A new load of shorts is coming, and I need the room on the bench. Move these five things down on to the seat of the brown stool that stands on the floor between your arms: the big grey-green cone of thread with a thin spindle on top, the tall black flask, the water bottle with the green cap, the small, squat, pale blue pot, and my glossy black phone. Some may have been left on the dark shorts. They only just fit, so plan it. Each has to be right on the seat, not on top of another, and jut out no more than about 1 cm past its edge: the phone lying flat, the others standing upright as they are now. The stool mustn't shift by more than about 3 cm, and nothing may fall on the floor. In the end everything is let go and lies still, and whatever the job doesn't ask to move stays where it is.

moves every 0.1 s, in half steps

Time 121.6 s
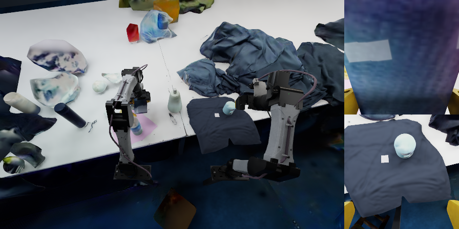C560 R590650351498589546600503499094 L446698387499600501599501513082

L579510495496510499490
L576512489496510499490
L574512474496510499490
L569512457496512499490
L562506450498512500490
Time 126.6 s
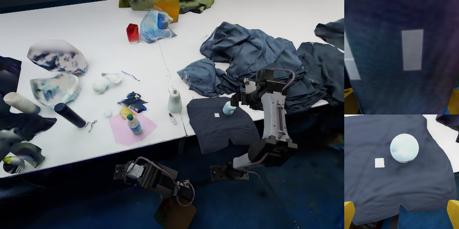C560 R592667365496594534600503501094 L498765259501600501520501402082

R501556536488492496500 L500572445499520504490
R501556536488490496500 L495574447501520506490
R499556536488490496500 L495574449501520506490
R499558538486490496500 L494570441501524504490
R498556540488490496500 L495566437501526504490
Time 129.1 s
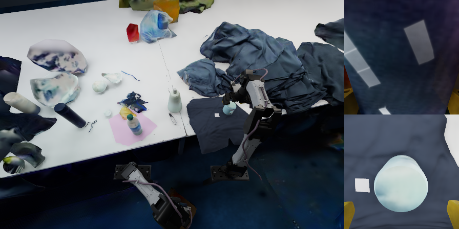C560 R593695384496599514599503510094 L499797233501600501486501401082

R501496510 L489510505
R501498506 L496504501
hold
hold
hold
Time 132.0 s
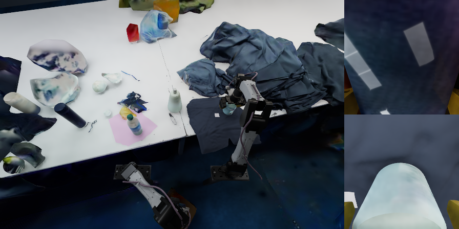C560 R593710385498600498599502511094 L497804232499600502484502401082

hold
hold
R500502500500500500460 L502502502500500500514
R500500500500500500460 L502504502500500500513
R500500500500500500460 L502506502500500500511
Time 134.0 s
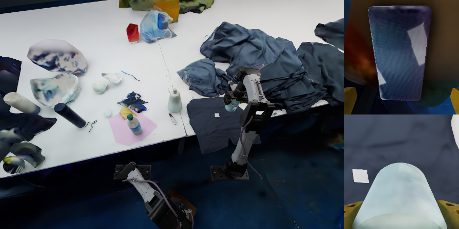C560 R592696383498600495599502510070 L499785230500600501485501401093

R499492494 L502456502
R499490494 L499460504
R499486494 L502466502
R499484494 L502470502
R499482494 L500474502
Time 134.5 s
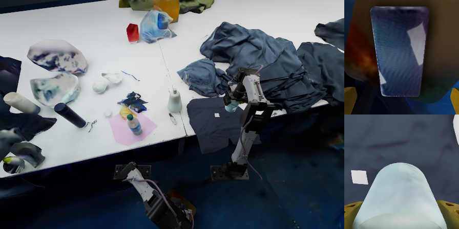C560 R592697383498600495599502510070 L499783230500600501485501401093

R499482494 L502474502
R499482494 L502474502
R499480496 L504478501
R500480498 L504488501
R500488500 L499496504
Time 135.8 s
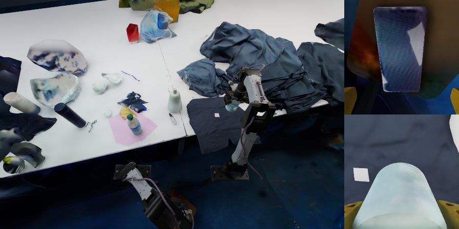C560 R592695382499600498599501511070 L499779231500600501484501401093

R480502469500490500490 L494468525500492498500
R467496447498482500490 L490450541499486496500
R462486440502476500490 L495442552499482494500
R467484449504478501490 L495450548499482494500
R467488447502476500490 L498452546499482492500
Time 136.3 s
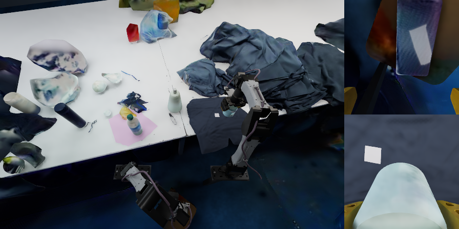C560 R586695373499600497598502522070 L496769238502600501489502401093

R466494443502476500490 L493448550499480494500
R461496436500474502490 L494442556499478492500
R472494456500480500490 L501460538499482494500
R472494458502480500490 L496460540501484494500
R469500451500478500490 L487458549500482498500
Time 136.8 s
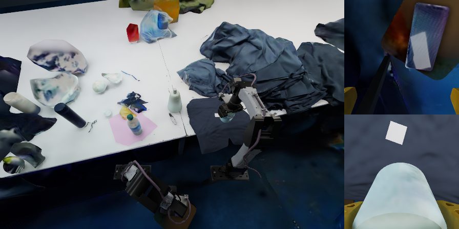C560 R579694362499600498593501536070 L495758246508600500498500400093

R461500436500476502490 L483446560501480496500
R472496458500482502490 L496460542501484494500
R472498458500482502490 L496460540501484494500
R467502449500480500490 L489458549502482498500
R459504436498476500490 L485446561503480496500
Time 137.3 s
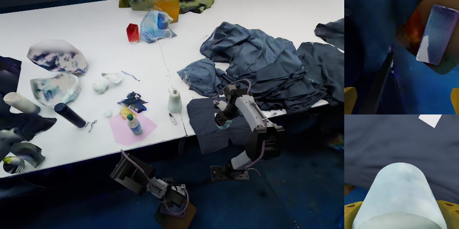C560 R571694348500600497586501551070 L491746258510599502509501400093

R472500458500482500490 L494462540501486494500
R471502460500482502490 L494464540501486494500
R467506449498482502490 L487460549502486498500
R458506438498476502490 L483448560503484496500
R470502457500484502490 L494462540501488494500
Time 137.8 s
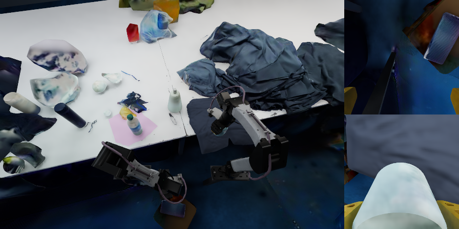C560 R564694338500600499577500564070 L489735267514599503520500402093

R470506455498484502490 L494464540501490496500
R465510449496482501490 L485460548502488498500
R456512437496480499490 L484448556503484496500
R470506455498488502490 L495462538501490494500
R472508456496490499490 L497462538503490496500
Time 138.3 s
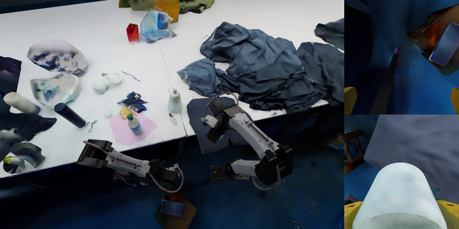C560 R556695328500600500565500576070 L486725276517598505529500404093

R467512449496488499490 L492456545502490498500
R459516436494484499490 L494440554503486494500
R472510454496492499490 L515448536501492490500
R472512456496494499490 L519442537502492488500
R467516449496492499490 L508438544501490490500
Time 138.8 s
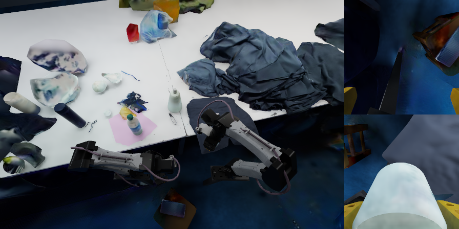C560 R550696319501600500555500583070 L482718284517598508537501407093

R458520440496486499490 L503428553502488488500
R469514459496494499490 L513442536502494488500
R471516460496494499490 L511442536501494490500
R466520453496492499490 L500440542501492492500
R460524442496488499490 L497428552502488488500
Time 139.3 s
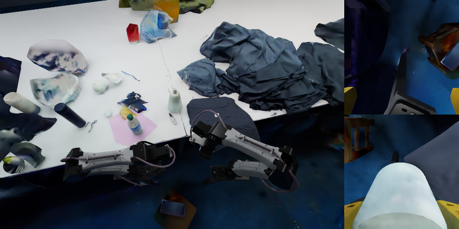C560 R541700307501600500540500592070 L476706295518597513548503412093

R472518458496496499490 L507442535500494488500
R474522458496496497490 L505442535499496490500
R469528451496492497490 L496438540499494490500
R464534440497488495490 L491426551502490488500
R478528456495494493490 L503442537502496488500
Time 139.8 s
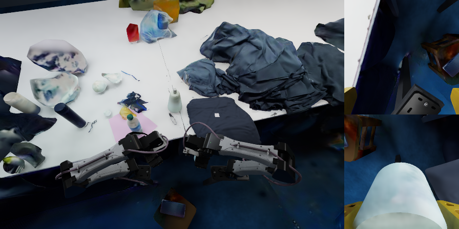C560 R534704296499600500527500596070 L472696304521596517557502418093

R480532459495496493490 L501444536502498488500
R474536454497492495490 L490440539501496490500
R470544443495488493490 L485428552504492486500
R486534460495494491490 L497442538504498488500
R486536460497494492490 L493444537504498488500
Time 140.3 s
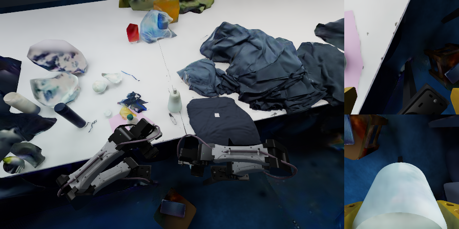C560 R528709287499600500516500599070 L466686311523595522565502424093

R478540453497492493490 L484442540504496486500
R474550444497488492490 L479430552508492485500
R489540462497494492490 L493446537506500487500
R489540462497494492490 L487448537506500487500
R484544457499490492490 L474448541504494486500
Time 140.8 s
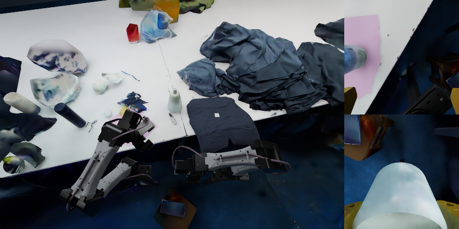C560 R522716278498600500505500600070 L459677318525593528573501431093

R477554446499486492490 L465438550510490483500
R489540462499492492490 L484450540508498485500
R487540464499494492490 L479458537510500485500
R482546459499490494490 L466462544512496484500
R473556450499486494490 L450458552517490480500
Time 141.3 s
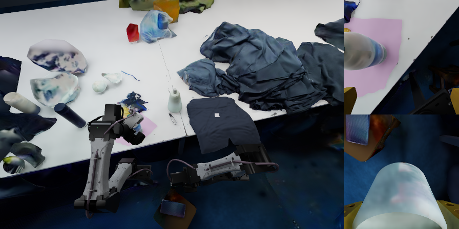C560 R518724270499600500494500600070 L450671323526590536580501441093

R483538465499492494490 L472466540514498484500
R477538462499492494490 L478474541514502484500
R462542452498488498490 L473480547516500484500
R455548445498484500490 L464482554516496484500
R457550443498484498490 L470484552518498484500
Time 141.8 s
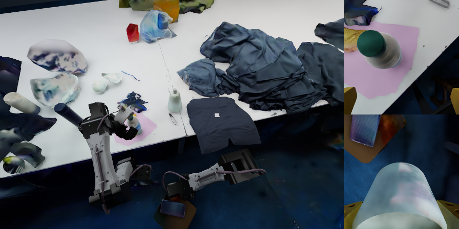C560 R514734261502600500482500598070 L440669329527585545586500449093

R456552443498482498490 L477488545516498486500
R455552445498482500490 L482492540514500486500
R459556446498482498490 L487496533510500487500
R459558446498480498490 L492500529506502487500
R459558446498480498490 L494502525504502488500
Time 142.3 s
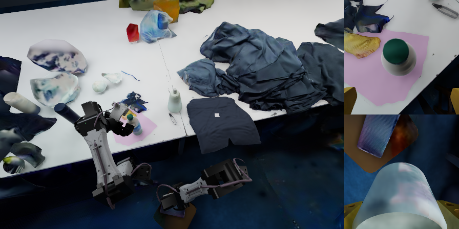C560 R507744250502600500469500595070 L435668334528581552588501452093

R459558446498480498490 L497502522504502488500
R459562444498478498490 L501502518501502490500
R459560446498480498490 L504502517501502490500
R461564446498478498490 L502502516501502490500
R461566446498478498490 L502502516501502490500
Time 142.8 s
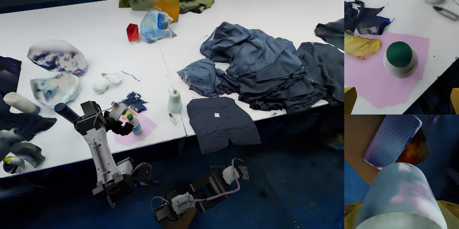C560 R499756238502600501455500589070 L434668336529580552587500452093

R463564448498480498490 L502504512499500492500
R463564446500478498490 L503500507
R460562442500476498490
R463560444500478498490
R463556444501476496490
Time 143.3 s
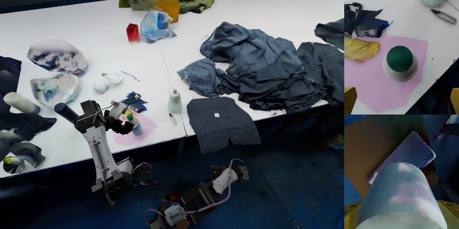C560 R491766227500600500443500582070 L435668337532579552587498451093

R463556444501474496490
R461554444501474496490
R467558447501476496490
R472560454501478496490
R477560462501480496490
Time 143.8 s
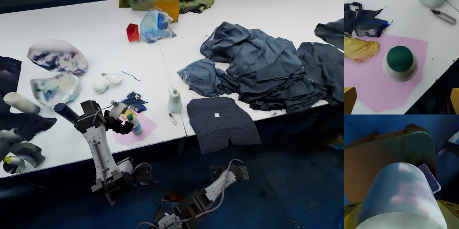C560 R483774216500600500431500572070 L435668337532579552587497451093

R484554471501484496490
R492550483501490496490
R497548492501494496490
R504546499501496496490
R506544501
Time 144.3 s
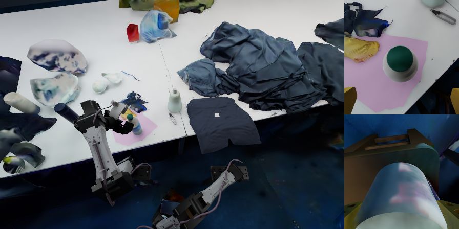C560 R480781212500600500426500567070 L435668337532579552587497452093

R508542501501498494490
R504538499
R504538499
R506538499
R508534501
